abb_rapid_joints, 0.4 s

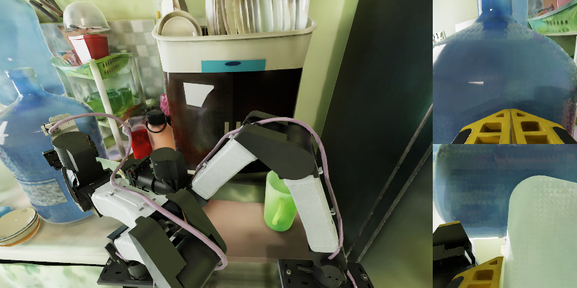R joints 75 115 62 53 6 90, 162 311 215, 36 93 1, 0 0 -100, 9. L joints 58 31 17 26 10 -3, 174 450 315, 66 72 20, 73 -68 1, 0. Camera -259 1 559, 85 8 -52, 7 -100 -3
T_ROB_R: MoveAbsJ [75.3,114.6,62.0,53.0,6.0,90.0], vmax, fine, tool0;
T_ROB_R: g_MoveTo 8.5;
T_ROB_L: MoveAbsJ [57.5,30.9,16.9,26.3,10.0,-2.7], vmax, fine, tool0;
T_ROB_L: g_MoveTo 0.0;

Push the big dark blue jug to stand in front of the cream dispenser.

T_ROB_R: MoveAbsJ [73.9,118.2,67.7,51.2,5.1,89.7], vmax, fine, tool0;
T_ROB_R: g_MoveTo 0.0;
T_ROB_L: MoveAbsJ [56.5,36.9,19.4,29.3,9.8,-2.6], vmax, fine, tool0;
